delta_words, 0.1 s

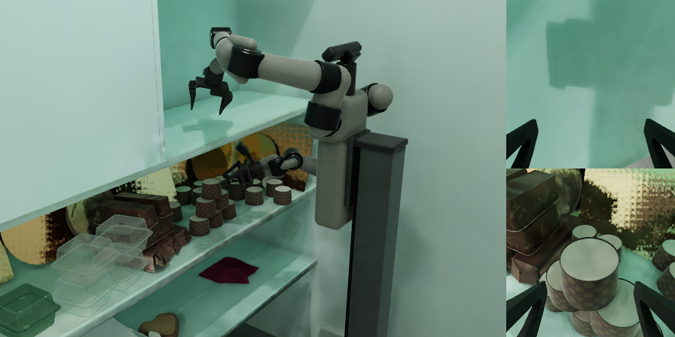R -94 688 1778, -95 31 1, 1 0 100, 74. L -150 428 1734, -25 96 15, 96 22 20, 89. Camera 858, 0 34 94, 100 0 0

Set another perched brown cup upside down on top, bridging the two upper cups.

R right 29 down 5 near 2 tipleft 1 open 1
